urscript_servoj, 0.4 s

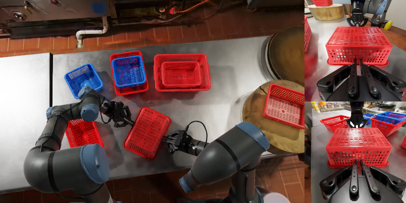R joints -59 -124 -153 54 116 -22, 384 -94 41, 35 71 -61, 90 -44 0, 12. L joints -80 -117 -109 -81 50 139, 470 79 41, -34 -71 -61, -90 43 0, 12. Camera 161 25 1255, 34 -5 -94, -2 -100 4
servoj([-1.0283, -2.1628, -2.6623, 0.9433, 2.0166, -0.3917]) # right
rq_move(221) # right
servoj([-1.3959, -2.0398, -1.8990, -1.4204, 0.8673, 2.4207]) # left
rq_move(221) # left

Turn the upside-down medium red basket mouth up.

servoj([-1.0213, -2.1732, -2.6574, 0.9616, 2.0101, -0.3739]) # right
servoj([-1.3988, -2.0455, -1.9032, -1.4202, 0.8617, 2.4232]) # left
